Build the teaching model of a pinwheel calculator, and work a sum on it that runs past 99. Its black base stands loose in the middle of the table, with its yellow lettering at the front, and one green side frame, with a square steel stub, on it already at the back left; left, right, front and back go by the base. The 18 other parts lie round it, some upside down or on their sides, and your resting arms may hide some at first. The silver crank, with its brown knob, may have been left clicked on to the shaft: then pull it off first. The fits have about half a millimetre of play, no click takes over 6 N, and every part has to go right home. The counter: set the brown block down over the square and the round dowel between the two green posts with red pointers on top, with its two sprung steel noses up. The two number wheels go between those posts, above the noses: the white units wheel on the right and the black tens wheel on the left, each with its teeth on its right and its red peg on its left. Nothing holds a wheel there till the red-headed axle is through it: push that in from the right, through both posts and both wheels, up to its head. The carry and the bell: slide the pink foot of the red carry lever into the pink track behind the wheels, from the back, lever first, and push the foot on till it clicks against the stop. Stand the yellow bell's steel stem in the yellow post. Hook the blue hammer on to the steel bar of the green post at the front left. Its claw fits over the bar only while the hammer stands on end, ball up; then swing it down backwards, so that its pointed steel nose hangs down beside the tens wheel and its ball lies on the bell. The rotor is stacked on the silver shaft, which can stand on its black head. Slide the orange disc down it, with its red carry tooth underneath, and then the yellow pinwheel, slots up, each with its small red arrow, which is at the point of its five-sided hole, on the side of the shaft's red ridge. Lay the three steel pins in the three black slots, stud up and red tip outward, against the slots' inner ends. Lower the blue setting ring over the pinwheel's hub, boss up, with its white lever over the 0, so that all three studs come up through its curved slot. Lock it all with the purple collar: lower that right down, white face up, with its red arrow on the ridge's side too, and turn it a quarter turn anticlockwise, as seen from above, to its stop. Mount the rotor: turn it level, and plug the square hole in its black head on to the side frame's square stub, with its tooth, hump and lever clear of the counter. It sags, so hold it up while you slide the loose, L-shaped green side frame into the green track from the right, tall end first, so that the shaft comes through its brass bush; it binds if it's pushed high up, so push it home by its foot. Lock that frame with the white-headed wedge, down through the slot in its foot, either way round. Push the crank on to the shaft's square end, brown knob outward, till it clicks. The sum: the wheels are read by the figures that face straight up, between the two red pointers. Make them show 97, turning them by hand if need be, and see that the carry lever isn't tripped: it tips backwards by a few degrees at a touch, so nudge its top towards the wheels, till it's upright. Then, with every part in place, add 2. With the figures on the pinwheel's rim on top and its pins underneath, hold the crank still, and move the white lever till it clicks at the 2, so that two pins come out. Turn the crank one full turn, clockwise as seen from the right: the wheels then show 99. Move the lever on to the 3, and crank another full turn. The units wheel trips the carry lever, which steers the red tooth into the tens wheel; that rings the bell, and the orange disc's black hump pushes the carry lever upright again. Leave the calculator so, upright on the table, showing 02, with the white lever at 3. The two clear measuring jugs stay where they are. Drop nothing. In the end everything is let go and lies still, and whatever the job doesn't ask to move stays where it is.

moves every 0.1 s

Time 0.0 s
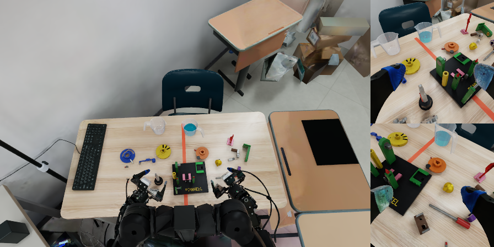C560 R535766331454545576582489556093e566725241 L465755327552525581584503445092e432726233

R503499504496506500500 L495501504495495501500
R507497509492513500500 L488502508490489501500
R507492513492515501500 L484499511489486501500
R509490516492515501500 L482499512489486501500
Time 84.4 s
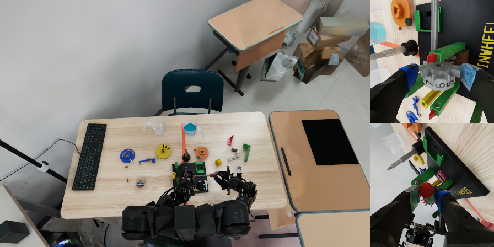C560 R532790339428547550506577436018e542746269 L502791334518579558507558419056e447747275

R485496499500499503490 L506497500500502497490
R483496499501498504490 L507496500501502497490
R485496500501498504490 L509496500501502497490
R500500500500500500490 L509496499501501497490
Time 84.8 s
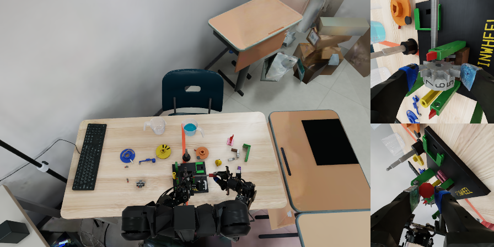C560 R531790339429549550507577436018e542746268 L501791334518579558507558419056e446747275

L509496499500501497490
R498499500 L509496499500502497490
R497498501 L507496499
R496498501 L506497500
R496496501 L505497499
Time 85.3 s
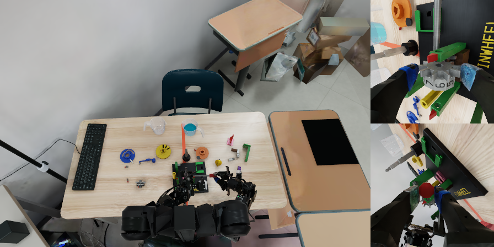C560 R532790338429550550508576436018e542746268 L502791334519579558507558419056e446747275

R496493502502499502490 L503498499
R496493502503499503490 L503498499
R495495502502499503490 L502499499
R495495501501499503490 L502499499
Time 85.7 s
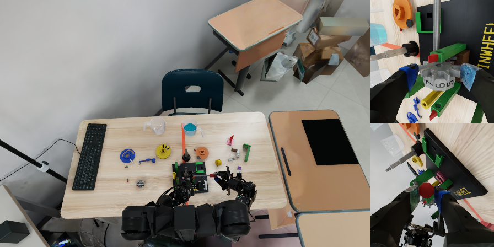C560 R532789338429550550508576436018e542746268 L502791334520579558507558419056e446747275

R495495502501499503490 L502499499
R495495502502499503490 L502499499
R495495502502499503490 L502499499
R495496501 L502500499
R495496501 L502500499
R495497501 L502500499
R495497501502499502490 L502500499
R494497501 L502500499
R493497501 L502500499
R492497501 L502499499
R490497500 L502500499
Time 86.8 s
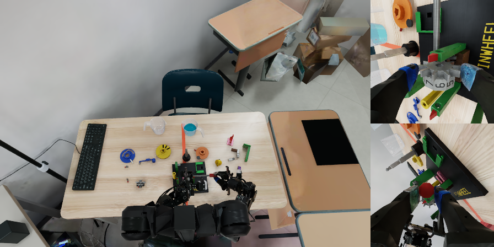C560 R532789338429549551509577437018e542746267 L502791334520579558506558419056e446747275

R488497500 L503499499
R487497500501499503490 L503499499
R485497500501499503490 L504499499
R484497500501499503490 L506498499
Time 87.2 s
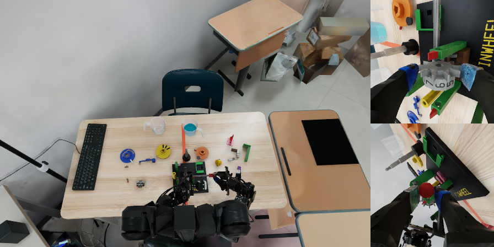C560 R531789338431550552509577437018e541746266 L501791334519579559506559419056e446747275

R482497500500499504490e497500496 L506498499
R480496499500498505490e498500496 L506499499
R482496498500497505490 L507498499499501497490
R500500500500500500490 L507498498499501497490
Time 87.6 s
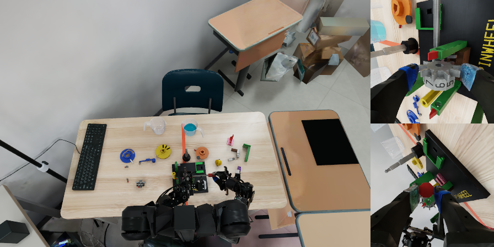C560 R530790339432551553509577437018e541746265 L501791335518579558507558419056e446747275

L507497498500501497490
R498499500 L507497498500502497490
R496498501 L506498499
R498498502
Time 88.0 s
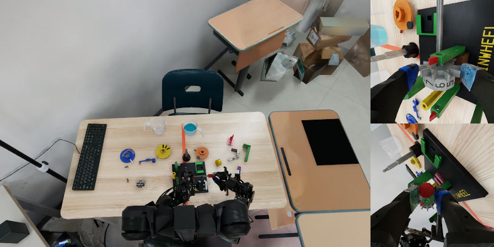C560 R530790338432552552510577437018e541746265 L503790334522578558507558419056e446747275

R498498502
R501496502
R504494503502502501490
R504493503 L500501500
R503494503
R502495503
